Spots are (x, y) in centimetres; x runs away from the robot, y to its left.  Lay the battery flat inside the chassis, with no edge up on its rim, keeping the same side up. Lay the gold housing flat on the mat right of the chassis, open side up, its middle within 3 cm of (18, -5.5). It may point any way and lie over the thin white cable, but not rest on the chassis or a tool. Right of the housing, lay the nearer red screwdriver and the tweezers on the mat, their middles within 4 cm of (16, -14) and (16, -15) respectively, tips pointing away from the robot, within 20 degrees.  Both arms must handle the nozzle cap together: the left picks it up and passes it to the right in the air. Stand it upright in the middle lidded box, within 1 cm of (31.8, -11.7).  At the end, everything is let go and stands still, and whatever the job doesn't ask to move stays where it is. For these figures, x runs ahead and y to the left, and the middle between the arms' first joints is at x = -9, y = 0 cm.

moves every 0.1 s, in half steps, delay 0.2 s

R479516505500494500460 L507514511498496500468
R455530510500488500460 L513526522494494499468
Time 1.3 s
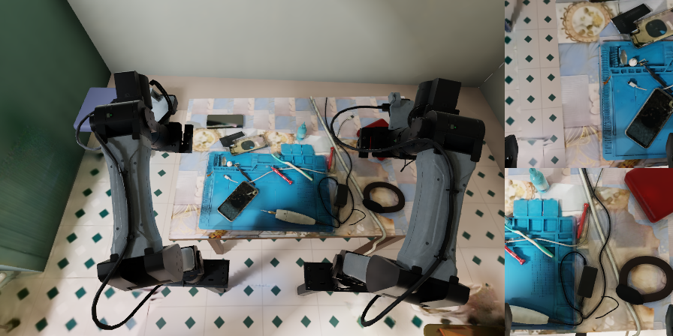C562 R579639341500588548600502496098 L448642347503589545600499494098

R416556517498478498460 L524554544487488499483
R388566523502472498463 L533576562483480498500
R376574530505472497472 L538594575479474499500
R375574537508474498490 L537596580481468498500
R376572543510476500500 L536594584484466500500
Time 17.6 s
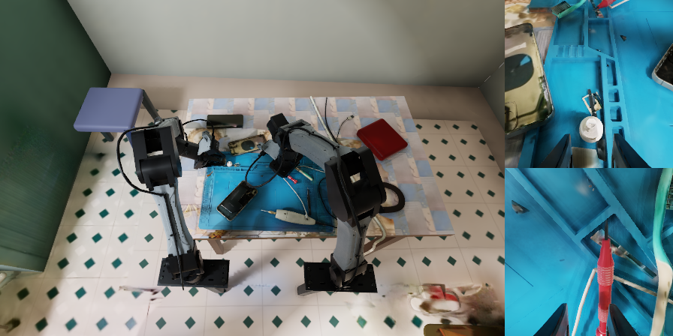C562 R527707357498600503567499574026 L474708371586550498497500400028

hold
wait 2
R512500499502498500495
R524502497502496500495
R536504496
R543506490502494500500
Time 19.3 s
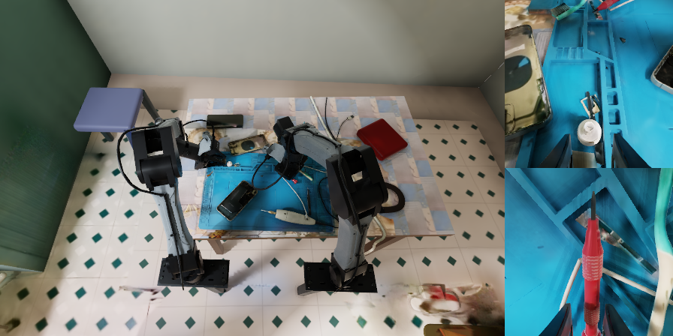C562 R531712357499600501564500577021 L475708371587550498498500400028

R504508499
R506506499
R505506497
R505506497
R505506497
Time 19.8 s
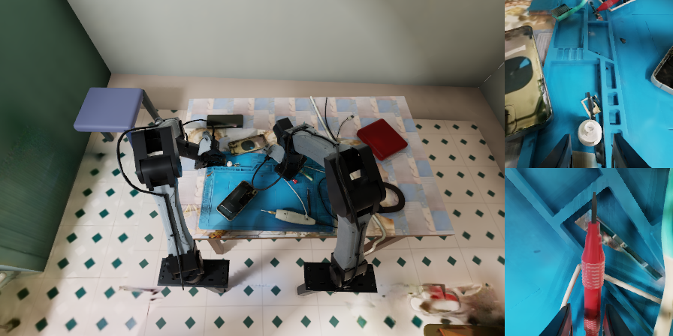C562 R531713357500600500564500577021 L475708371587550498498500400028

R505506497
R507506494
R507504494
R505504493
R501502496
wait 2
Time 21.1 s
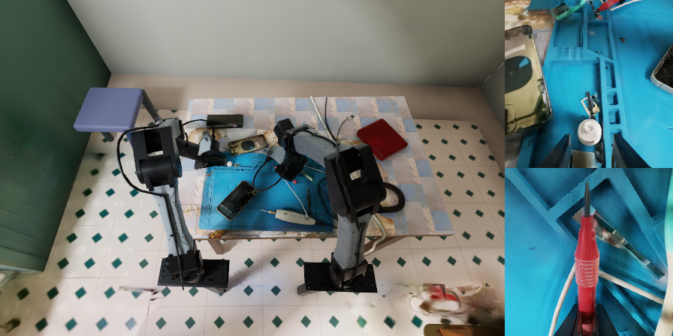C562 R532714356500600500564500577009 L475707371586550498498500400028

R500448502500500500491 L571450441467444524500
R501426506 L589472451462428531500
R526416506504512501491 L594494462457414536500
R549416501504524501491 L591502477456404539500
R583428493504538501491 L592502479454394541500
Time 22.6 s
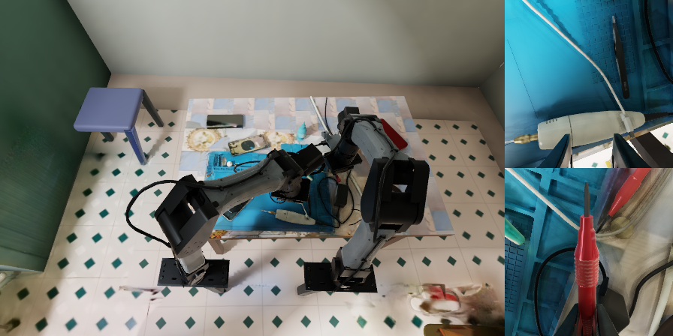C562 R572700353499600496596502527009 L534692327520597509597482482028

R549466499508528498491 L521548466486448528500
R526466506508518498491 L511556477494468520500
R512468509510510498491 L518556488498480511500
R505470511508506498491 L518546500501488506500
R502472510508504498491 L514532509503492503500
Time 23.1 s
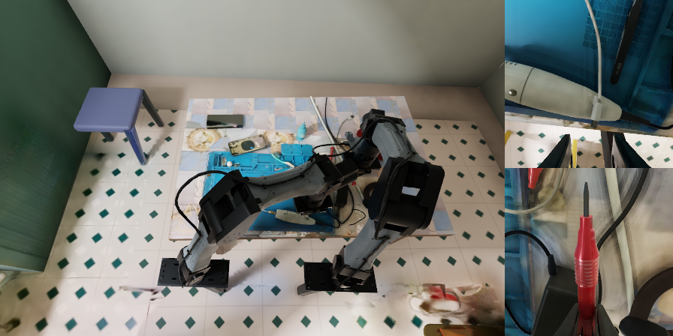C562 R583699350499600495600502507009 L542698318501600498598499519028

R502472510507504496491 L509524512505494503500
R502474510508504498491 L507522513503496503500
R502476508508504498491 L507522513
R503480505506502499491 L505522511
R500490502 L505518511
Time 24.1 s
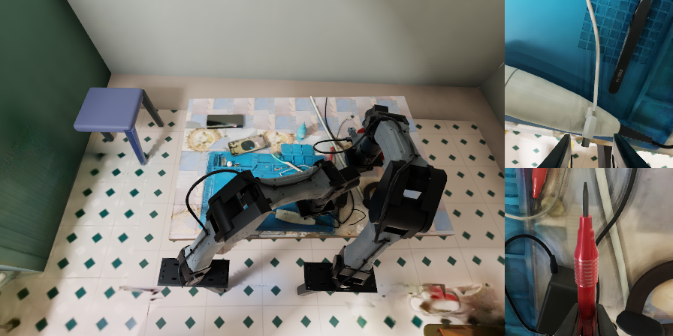C562 R584695352499600499600501505009 L544703318499600499597501523028

hold
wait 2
L498508498490510500494
L497514497479518499494
L495518495470526496500
L492518492464530496500
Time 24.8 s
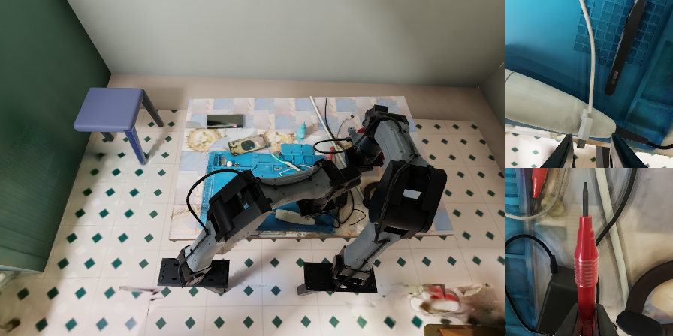C562 R584695352499600499600501505009 L545703319500600498598501521024

L491514486462532496500
L494510481460534495500
L495508479468528495500
L493506479477518497500
L493502479485512497500
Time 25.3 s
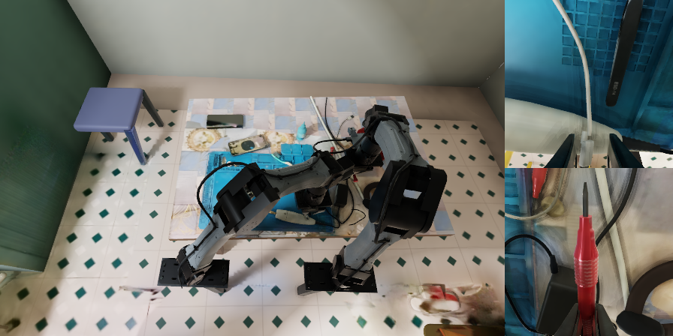C562 R584695352499600499600501505009 L545707320499598482600502507023

L496500482489506498500
L494500485491504498500
L495500487492504500500
L495500487492504500500
L495500487492502500500
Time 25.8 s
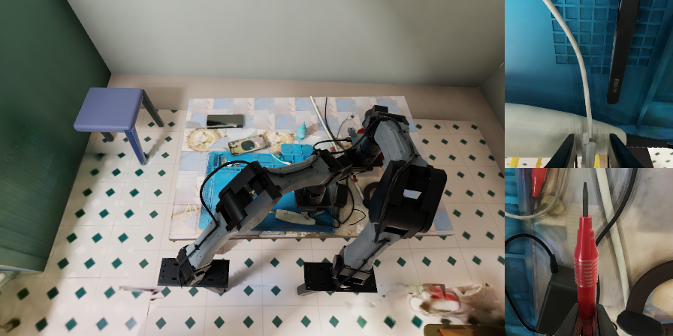C562 R584695352499600498600501505009 L544708319499597478600501501023

L495500487492502500500
L493500489492502500500
L494502491
L492502494
L493502497
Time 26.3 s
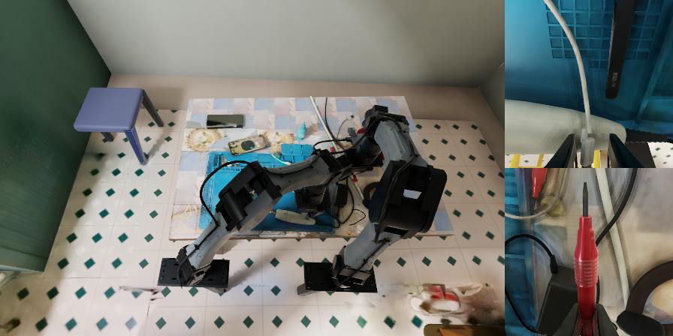C562 R584696352499600498600501505009 L545708318500597475600500500023

L494502499
L496502501
hold
hold
hold
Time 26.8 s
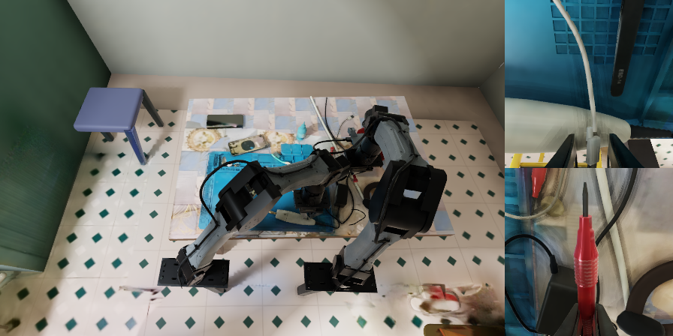C562 R584696352499600498600501505009 L544708318499596473600501500022

hold
L500500500502500502477
L500500500502500502477
L500500502502500500492
L500500500502500500493
L502500500500500500493
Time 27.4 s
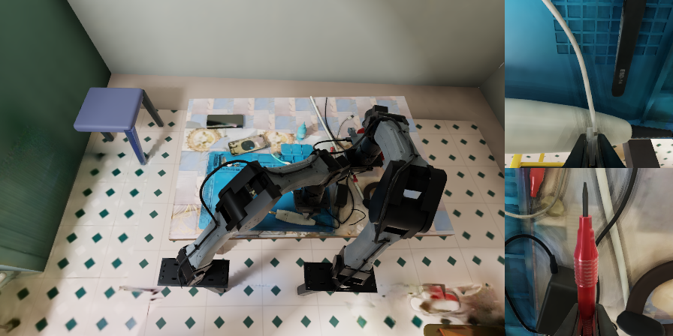C562 R584696352499600498600501505009 L544708318499596473600501500008

L497482503
L491464506500504500493
L487448507
L484436512502506500493
L491444512503506497493
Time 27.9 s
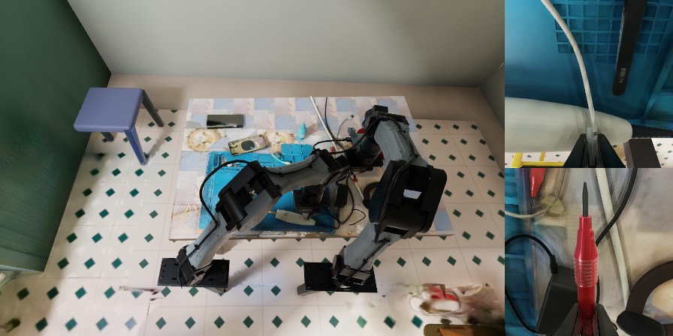C562 R584696352499600498600501505009 L543707317498596473600501499008

L496454511505504495493
L500462508505504495493
L502466508505502495493
L505466511506502492493
L507468511506500492493
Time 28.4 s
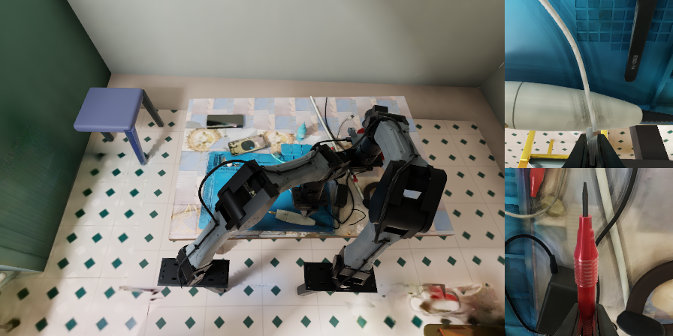C562 R584696352499600498600501505009 L541704318495596471600504497008

L507470511506500492493
L504478509505500495493
L501490506
hold
L500506498
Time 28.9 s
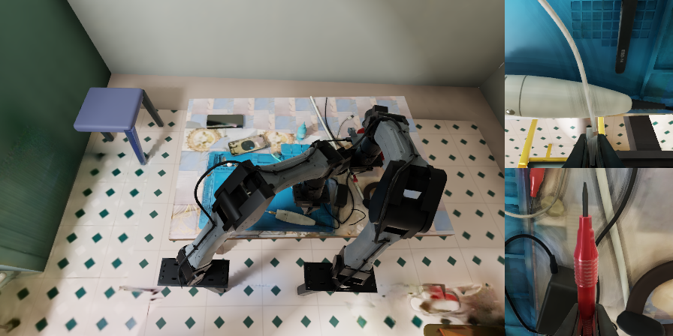C562 R584696352499600498600501505009 L542700319498596474600501497008

L500506498
L500504498
L500504498
L500504498
L500504498
L500504498
L500504498
L500504498
L500504498
L500504500
L500504500
L500504500
L500504500
L500504500
R491502496 L478502495502514500493
R482504492498502498491 L457500491506530499493
R463508482 L420494490512554497493
R448508479498504498491 L403476496518574490493
R430506471497506497491 L392470510523588483493
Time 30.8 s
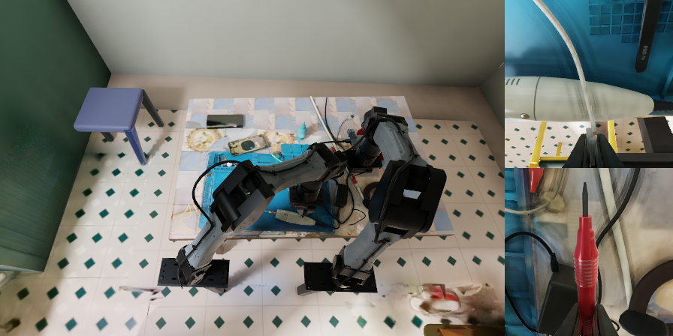C562 R583697350499600497600501505009 L536702317493596473599504489008

R423502470499508496491 L389476525524594478493
R421504469499510496491 L391486543524598478493
R421506467499512496491 L393494553522602479493
R421508467497514497491 L403496567521606477493
R419508467497514497491 L407498577519608477493
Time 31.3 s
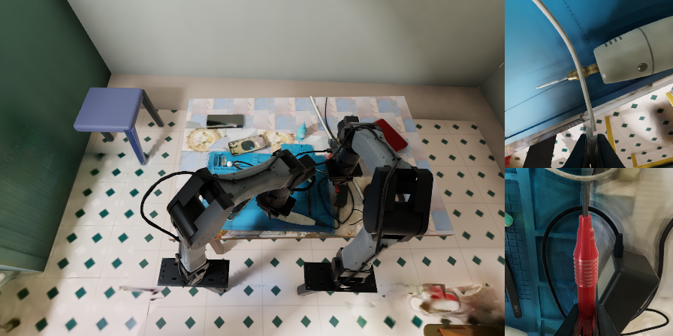C562 R567701343499600490600501505009 L512699317490599486582500443008

R419508469498516498491 L416498591519610475493
R421508467498516498491 L424500597517612474493
R432512472498516500491 L436504605515614474493
R441516476500514500491 L445508609512616473493
R460522487502512500491 L462516613508616472493
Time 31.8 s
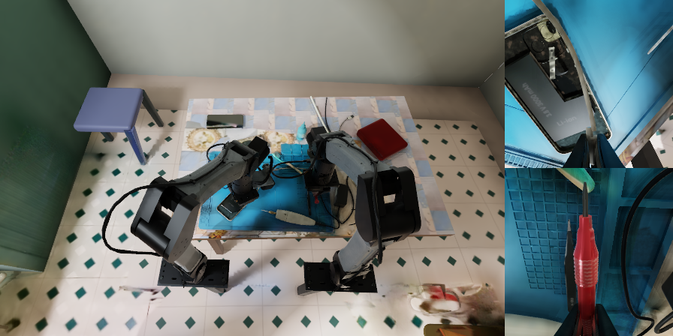C562 R551705336501599485600500502009 L489699331498600497540498408008

R472530492502510500491 L479524622504614470493
R483532498502508500491 L494530608504600470493
R490534500 L502534588504584472493
R495526503 L506536560505564476493
R497514503 L507536550503548479493
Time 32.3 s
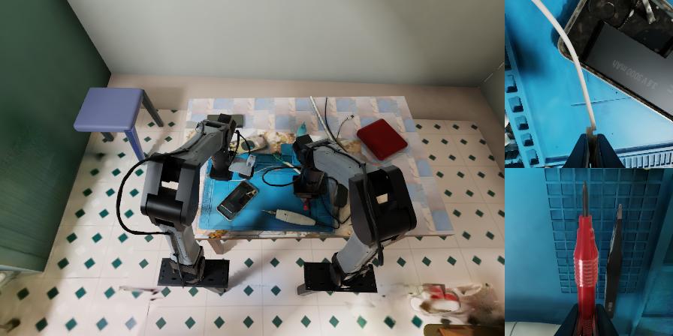C562 R544710332500599484600500496009 L477705352507600494482495402008

R497506503 L512524534504530483493
R498504500 L514510526505518487493
R498504498 L517498519506510488493
R500504498 L518494514504506489493
R499504496 L518494514504504489493
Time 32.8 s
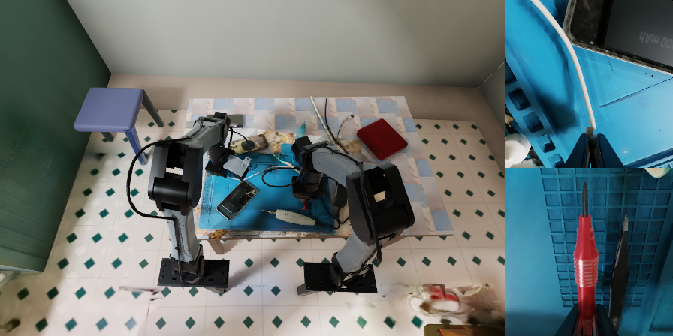C562 R544712333499599485600500495009 L476711357511599491460496408008

L517494512504502489493
L515496511502502491493
L510500506501500494493
L505502503
hold
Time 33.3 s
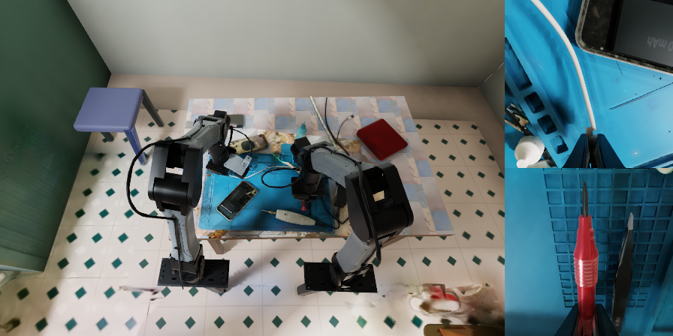C562 R543712333499599485600500495009 L477711359514599493458499409008

hold
hold
hold
L498502498
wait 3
R500506500 L497510495
R500512500 L494518493
R500514500 L493524489
R500514502 L493526487
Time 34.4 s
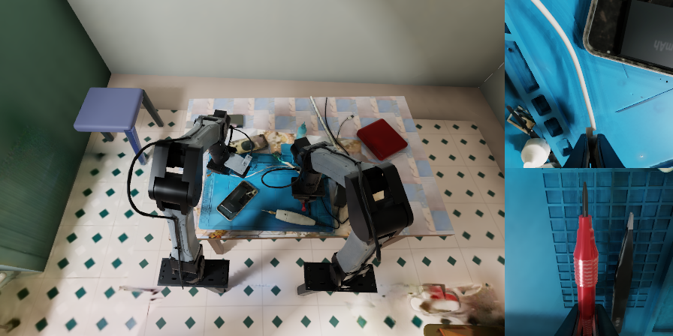C562 R543713332499599484600500495009 L478711360516599493458501409008

R499510506 L496522491
R499508506 L497518495
R499506506 L497512497
R499506506 L497508497
R499506506 L499506496
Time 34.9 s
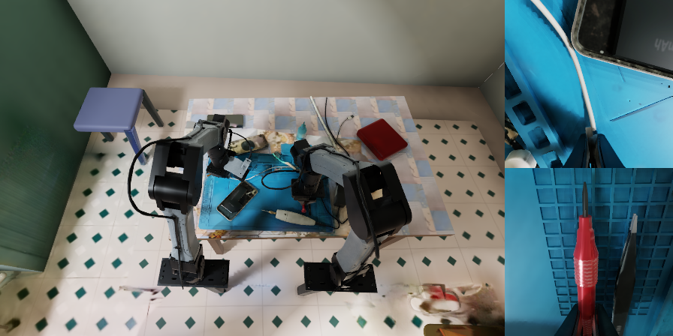C562 R543715332500599484600500495009 L477714358516598493458500409008

R499506504 L499506496
R499506504502498500514 L499506496498500502514
R499506504502498500510 L499506494498500502512
R499504504502498500508 L497506495498500502509
L497504495
hold
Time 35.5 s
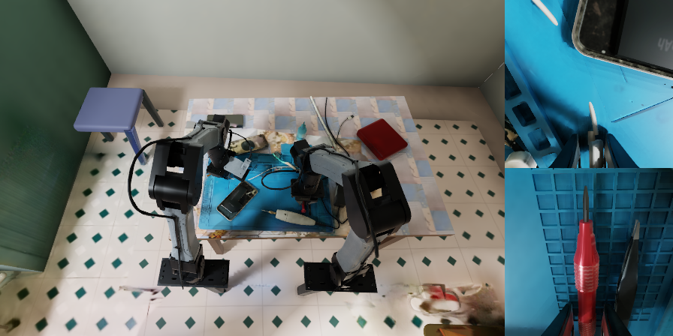C562 R543715332500599484600500495019 L477715358516598493458500409019

hold
R500474502 L498486498
R500450502 L500472498
R493426516510488508513 L495448505500500500509
R487406532518478516513 L492426512502500498509
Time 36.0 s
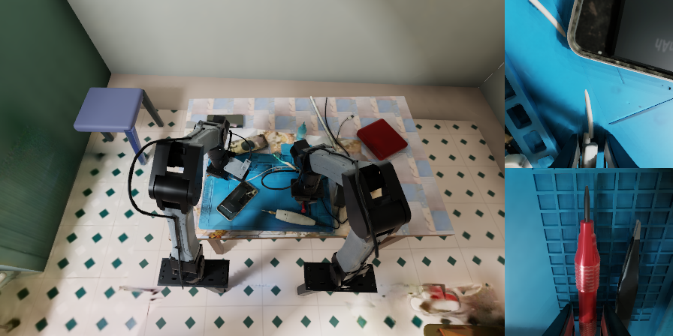C562 R543715332500599484600500495019 L477715358516598492458500409019

R479412552534458531508 L491426523499492480506
R473430563544440541500 L488436519495484460500
R469450571552428548500 L489450517489478445500
R463460580557422551500 L496460519485476436500
R458462584561418554500 L507470523484478430500
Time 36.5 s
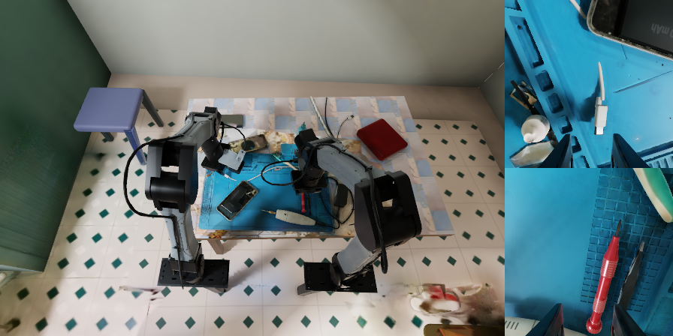C562 R541705339488599497598512514032 L474708361524597492464501407027

R451456589566416557500 L510474524485478425500
R449454590569414558500 L514472524487478423500
R447456590569412558500 L514468526488476423500
R446458588569412560500 L518466527489476427500
R445446593572412562500 L522468524490476428500
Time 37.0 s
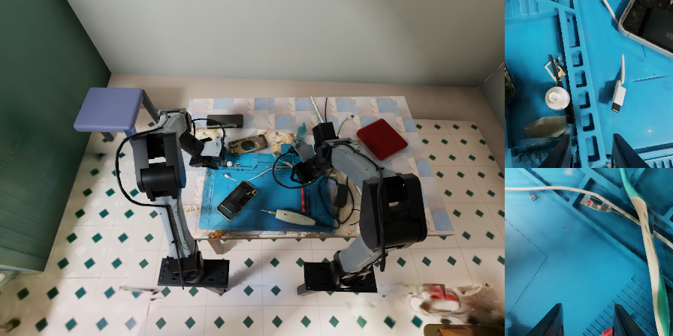C562 R536703353456589513575528560032 L469707366560580491483502402027

R446434594576414563500 L527474520493482442500
R446430588576414565500 L530482522496486456500
R454436566566426557500 L533488519500492471500
R463442545555438551500 L535494517502494481500
R476448514535460537500 L526492515503496487500
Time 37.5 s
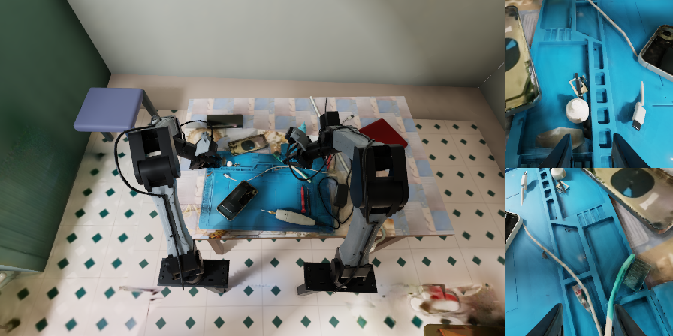C562 R528701371423564510527517595032 L471709369582556494495498400027

R486454501520476526500 L521492512502496489500
R494460491510488516500 L514490507500496492500
R498464498505494513500 L511490504498496492500
R500468502505498511500 L511490502498496492500
R501468504502498510500 L511490502498496492500
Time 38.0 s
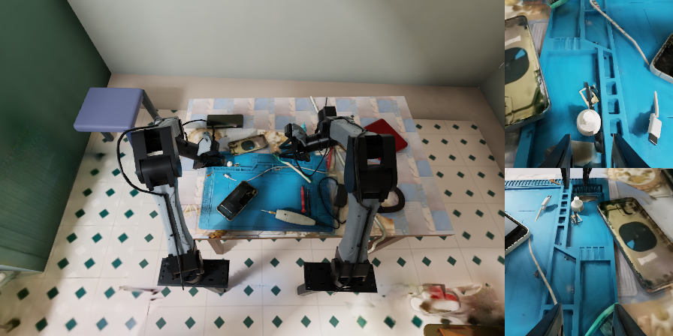C562 R524699374414550502504503600032 L473709371584554497496501400027

R501474504502500508500 L508490500498498492500
R500482502 L506492501
R500492498 L504494501
R500496498 L502496500
hold
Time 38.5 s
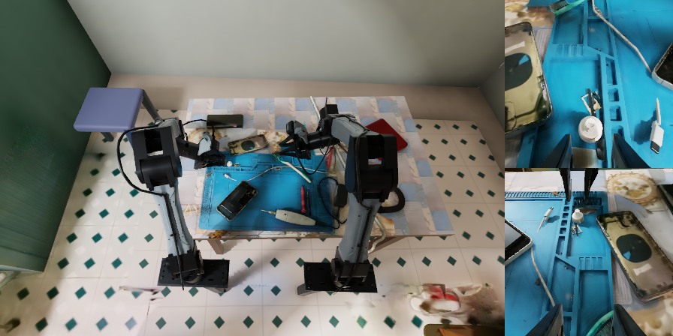C562 R524695375411546502503502600032 L474708371586551498497500400027

hold
hold
hold
hold
hold
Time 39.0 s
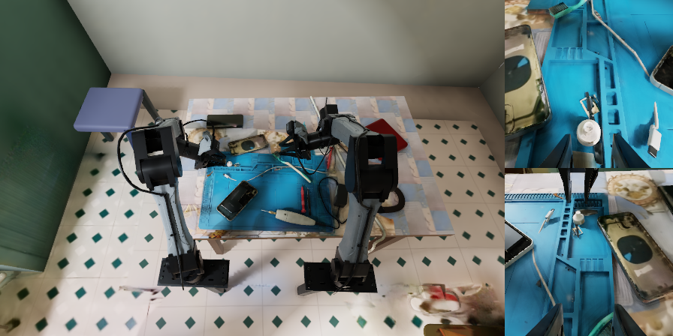C562 R524695375411546502503502600032 L475708371587550497497499400027

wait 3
L510508500
L520512499
L527516500
L529518500
L521514501
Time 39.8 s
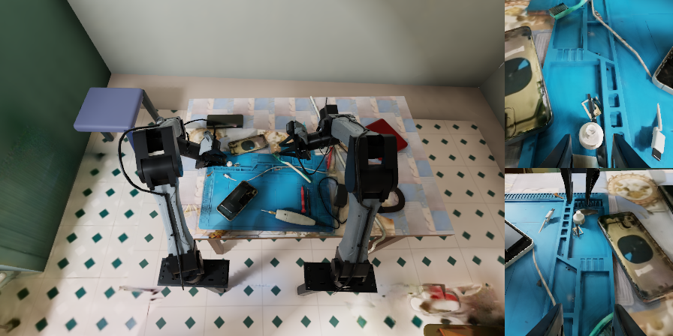C562 R524695375411546502503502600032 L476708371586550497496500400028

L513510503
L507506505
L505502503
L504500501
hold
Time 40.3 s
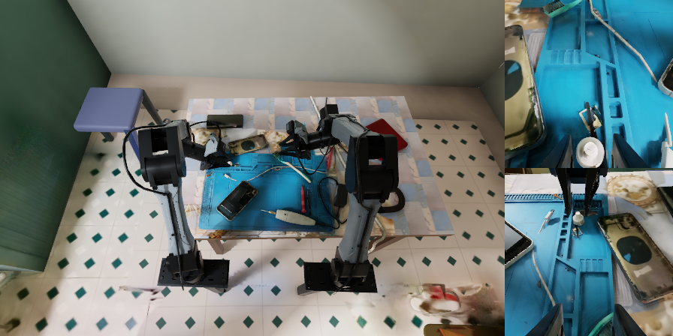C562 R524695375411546502503501600032 L479711371586551496496499400028

hold
hold
L502498502
L501494504
L501494504
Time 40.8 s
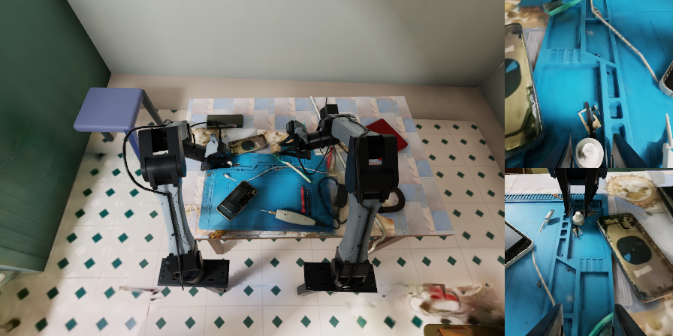C562 R524695375411546502503502600032 L480712371586550496496499400028

L500494502
L500494500
L500494500
L500494500
L498492502
